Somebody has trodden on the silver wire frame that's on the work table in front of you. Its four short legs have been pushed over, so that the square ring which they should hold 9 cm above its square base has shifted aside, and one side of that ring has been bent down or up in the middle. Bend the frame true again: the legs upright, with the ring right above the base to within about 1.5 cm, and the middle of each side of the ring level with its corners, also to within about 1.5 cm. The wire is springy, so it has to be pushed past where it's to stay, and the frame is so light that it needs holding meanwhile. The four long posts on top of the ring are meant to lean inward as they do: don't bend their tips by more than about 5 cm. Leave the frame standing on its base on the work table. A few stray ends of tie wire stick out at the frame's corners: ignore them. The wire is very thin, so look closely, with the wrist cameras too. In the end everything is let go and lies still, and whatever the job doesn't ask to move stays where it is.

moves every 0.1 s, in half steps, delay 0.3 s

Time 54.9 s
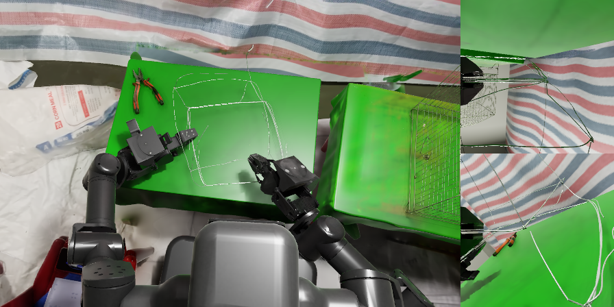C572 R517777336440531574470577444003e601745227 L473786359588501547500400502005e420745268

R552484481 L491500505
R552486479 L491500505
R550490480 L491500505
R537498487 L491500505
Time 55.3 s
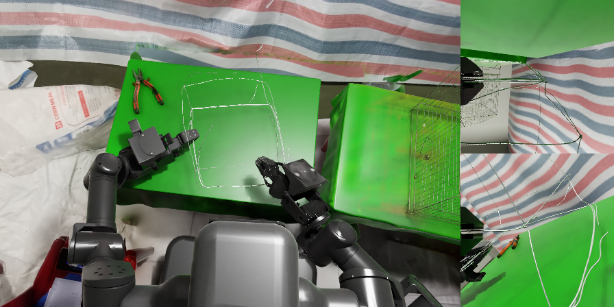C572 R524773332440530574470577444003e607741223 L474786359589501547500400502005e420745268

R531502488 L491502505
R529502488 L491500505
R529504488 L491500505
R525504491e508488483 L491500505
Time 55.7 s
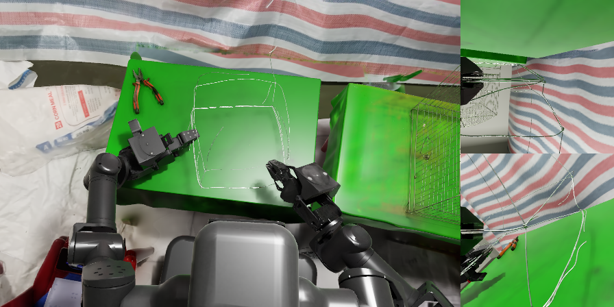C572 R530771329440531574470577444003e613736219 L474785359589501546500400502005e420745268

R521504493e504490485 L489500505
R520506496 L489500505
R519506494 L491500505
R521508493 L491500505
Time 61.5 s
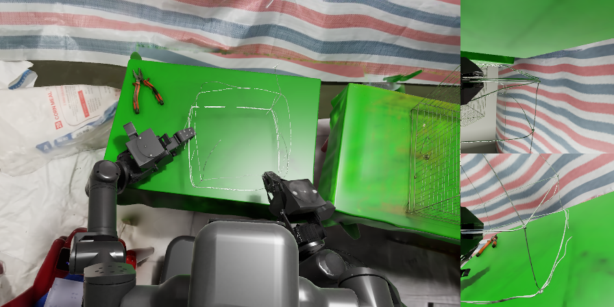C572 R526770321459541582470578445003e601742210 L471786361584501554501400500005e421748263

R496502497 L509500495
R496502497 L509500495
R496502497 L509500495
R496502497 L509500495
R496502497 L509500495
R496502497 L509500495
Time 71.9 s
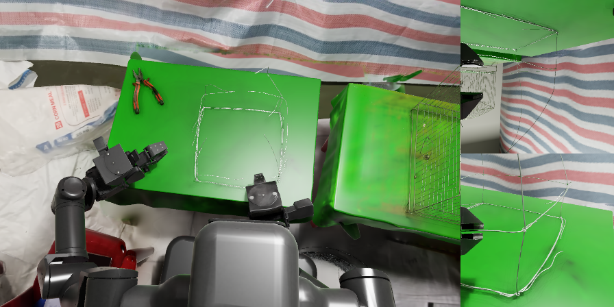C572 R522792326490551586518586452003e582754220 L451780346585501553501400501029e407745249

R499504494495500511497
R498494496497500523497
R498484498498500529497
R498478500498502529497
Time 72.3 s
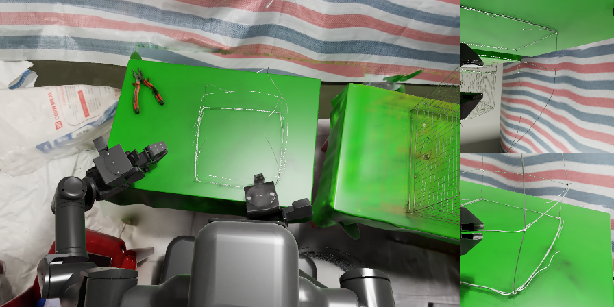C572 R522793326490551586519586452003e582754220 L451780346585501553501400501029e407745249

R500484500500502516527
R502492500500500504527
R502498498500500500522
R502496500500500500507
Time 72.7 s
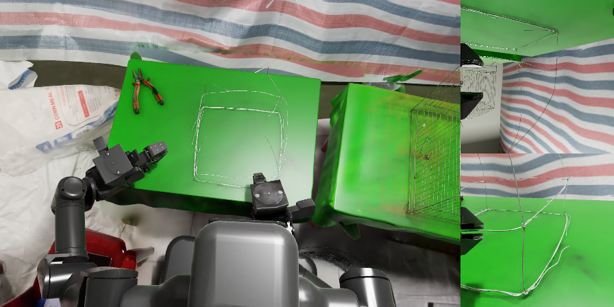C572 R521790326482550585503587450007e584753219 L451780346585501553501400501029e407745249

hold
hold
hold
hold
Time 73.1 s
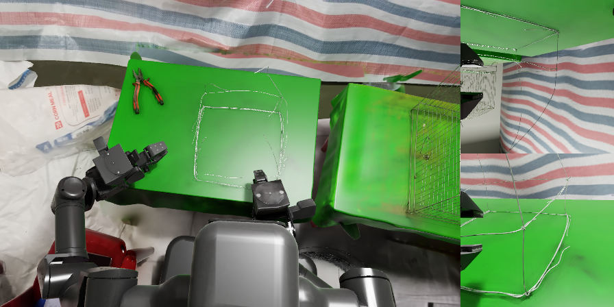C572 R521790326482550585503586450029e584752218 L451780346585501553501400501029e407745249

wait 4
L517508494499506504500
L533516488495512509500
L554524483494520515500
L564526482492524517500
L551518486496518513500
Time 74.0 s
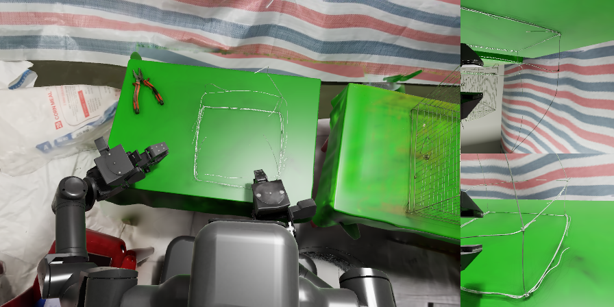C572 R521789326482550585503587450029e584752218 L455783344587506549505400503029e408745251

L546514494497514510500
L546516496495512511500
L548512498497512506500
R500502500500498498500 L537508503498506502500e504496518
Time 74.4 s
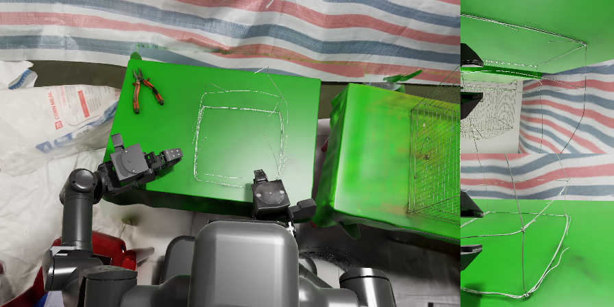C572 R521789326482550585503587450029e584752218 L463787342591516539514401506029e409745254

R502502500500498496500 L529506508e504498514
R500502502501498494500 L523506507
L519502508
R498504500500498496500 L515502508
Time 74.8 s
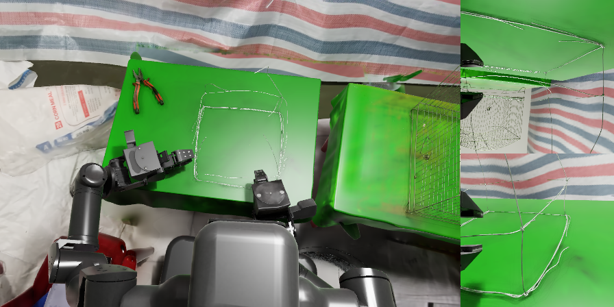C572 R522790326482550585505586450029e585752219 L472789342592519534518402507029e411745257

R500502500498496496493 L513502506502500500495
R500502502499496494493 L513502506500500500495
R500502504499496494494 L513500506
R498504502499496494500 L513500506
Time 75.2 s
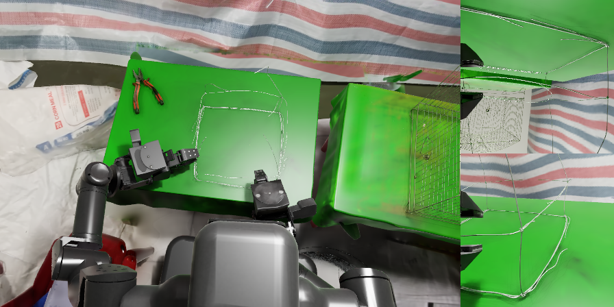C572 R522790326483551584508586450026e585752219 L475790343592519534518402507026e413746258

L509500505
R500502500500498498477 L504500503502500500475
R500502500500498498478 L502498504502500502475
R500500500500500500487 L502498502500502502485
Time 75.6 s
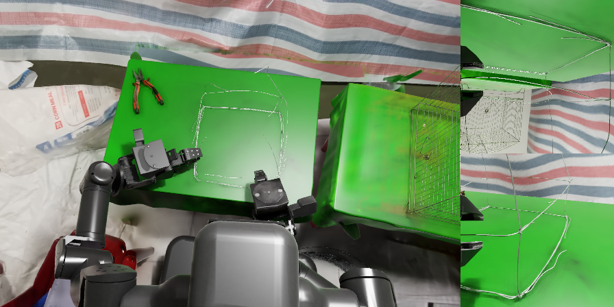C572 R522790326483551584511586450022e586752220 L476790344592519534517402507024e414746258

hold
hold
hold
hold
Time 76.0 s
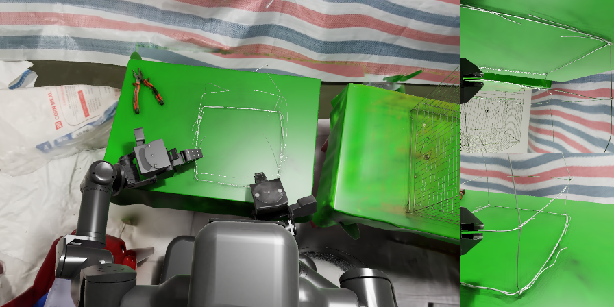C572 R522791326483552584512586450003e586752220 L477790344592519534518402507003e414746259

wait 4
R498492500499500512498
R496486500497500523498
R498480498497498527498
R498478498499498528498
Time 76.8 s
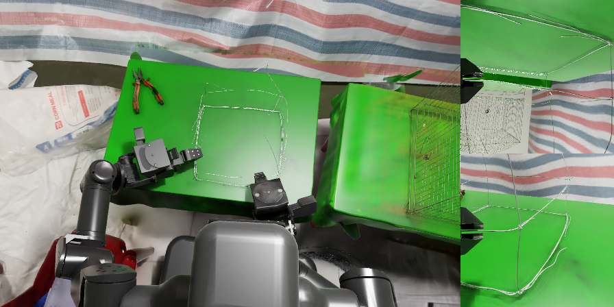C572 R522790326481551584508586449003e587752220 L477790344592519534518402507003e414746259

R498476498499500528498
R496476500499500528498
R498482500500498518498
R498490500501498506498
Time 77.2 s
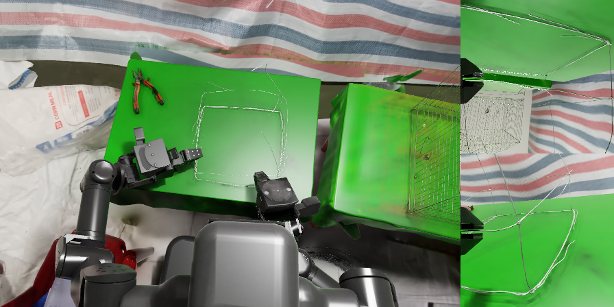C572 R521787326471548583491585448003e590750218 L477790344592519534518402507003e414746259

R498502500501498492498e490504497
R498508500502500486498
R498512500502500484498
R498514500500500484498
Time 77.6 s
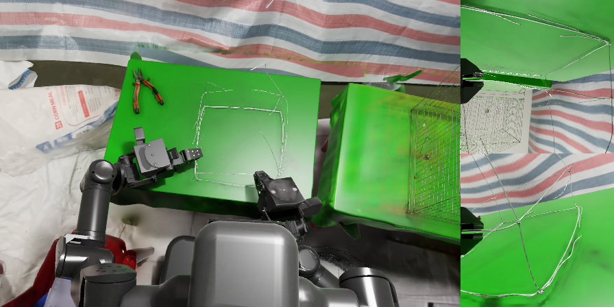C572 R521786326469547583489585448003e590750216 L477790344592519533518402507003e414746259

R498514500502498486498
R500514500502498486498
R500512500501500488498
R500506500499500494528 L500498500500498498527
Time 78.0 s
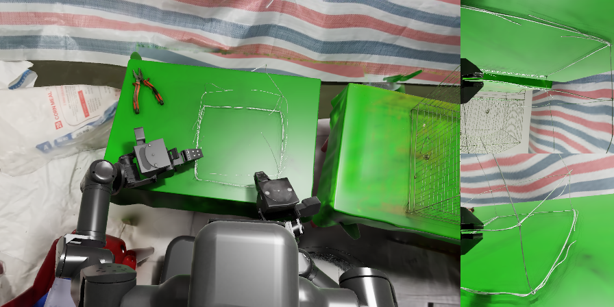C572 R521788326474549583497586449003e588751217 L477790344592520533518402507003e414746259

R498504500500500498528 L500498500500498498527
R500502500500500498522 L498500502500500500522e492496501
R500502502500500500506 L499498504502500500507e492494503
hold
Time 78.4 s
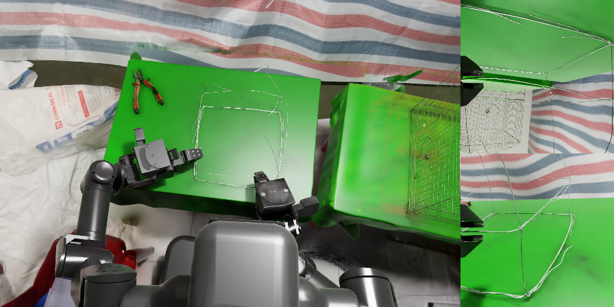C572 R521789326476550584501586449023e587751218 L477790344592519534518402507023e414746259

hold
hold
hold
hold
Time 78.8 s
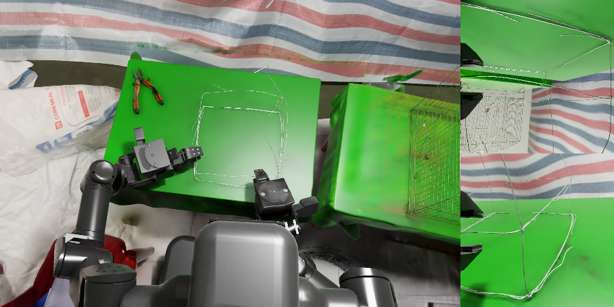C572 R521789326476550584501586449029e587751218 L477790344592519534517402506029e413746259

hold
hold
hold
R507488477 L475492491
R514474454 L451484482
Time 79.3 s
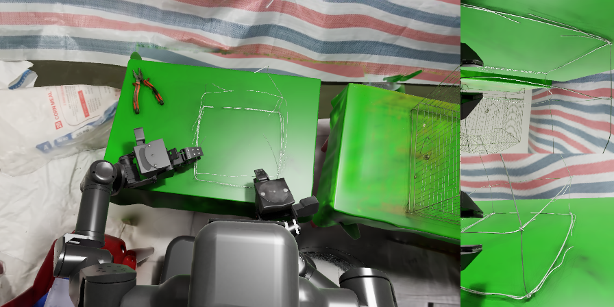C572 R521789326476549584501586450029e589750216 L476790344592519534517402506029e411745258

R513472444 L441484479
R510478448 L453484482
R507482459 L462488485
R505492473 L479492493
R503494477 L483494494
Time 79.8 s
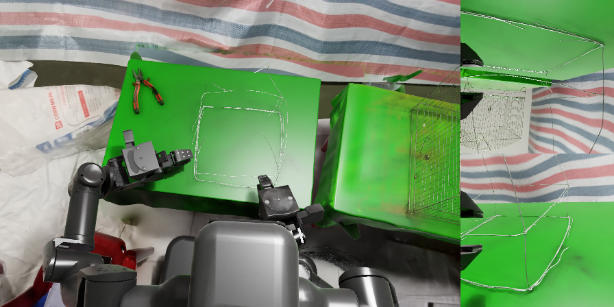C572 R524784318476549584501587450029e591748212 L467787340592519534518402506029e408743256

R505492479 L483494492
R503490479 L479494493
R502492482 L483494494e481486496
R502494484 L487494496e481486496
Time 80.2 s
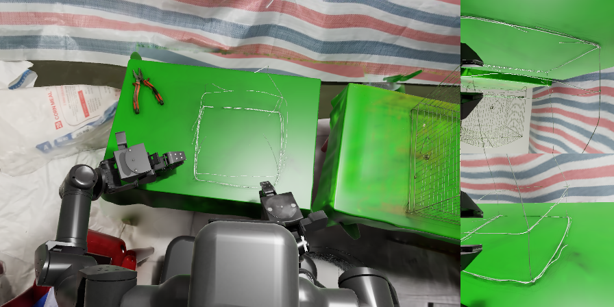C572 R525782314476549584501586450029e594746209 L463786339592519534518402506029e404742254

R502496484 L489498493
R504496485e500492482 L491496495
R502496486 L489496495
R503496490 L492498497
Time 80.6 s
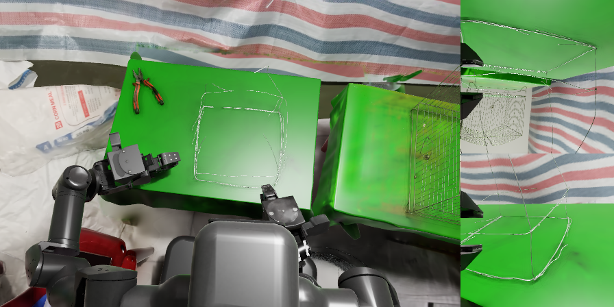C572 R526780311476549584501586450029e595744207 L460785338592519534518402506029e401740253

R501498494 L496498499
hold
hold
hold
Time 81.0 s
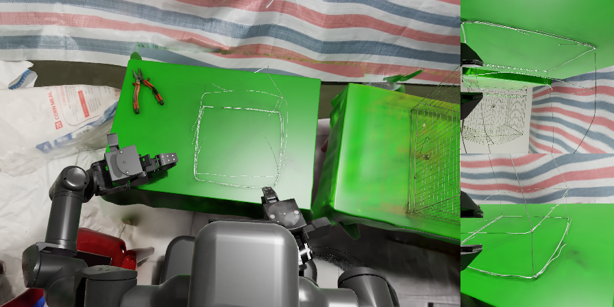C572 R526779310476549584501586450029e595744205 L458784337592518534517402506029e401739253

hold
hold
hold
hold
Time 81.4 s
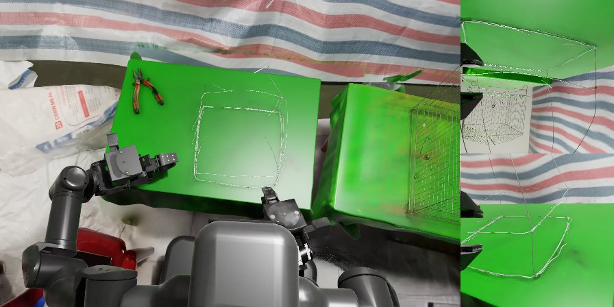C572 R526779309476549584501586449029e595744205 L458784337592518534517402506029e401739253

hold
hold
hold
hold
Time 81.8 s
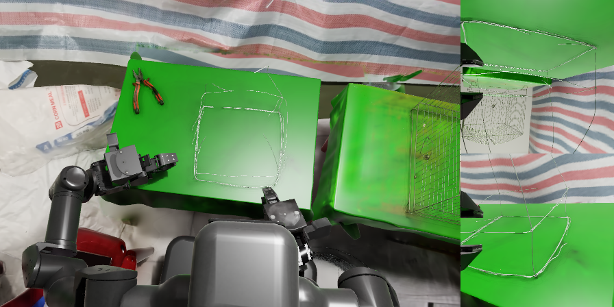C572 R526779309476549584501586449029e595744205 L458784337592518534517402506029e401739253

hold
hold
hold
hold
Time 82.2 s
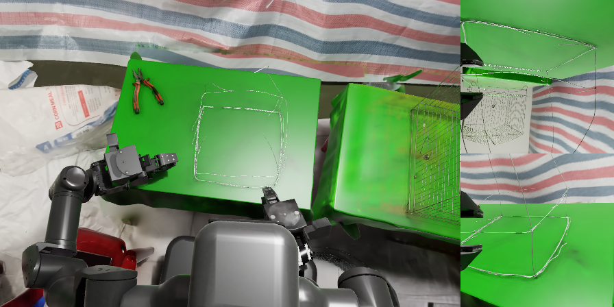C572 R526779309476549584501586449029e595744205 L458784337592519534517402506029e401739253

done
